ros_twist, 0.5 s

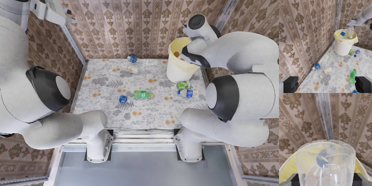R 524 -353 400, 51 -41 -76, -73 -66 -14, 55. L 478 355 600, 34 -66 -66, -89 -46 1, 77. Camera -169 6 952, 49 2 -87, 0 -100 -3

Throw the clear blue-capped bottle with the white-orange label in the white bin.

right_twist: {linear: {x: 0.000, y: -0.002, z: -0.062}, angular: {x: 0.00, y: 0.00, z: 0.00}}
right_gripper: {position: 0.051}
left_twist: {linear: {x: 0.000, y: 0.000, z: 0.000}, angular: {x: 0.00, y: 0.00, z: 0.00}}
left_gripper: {position: 0.078}
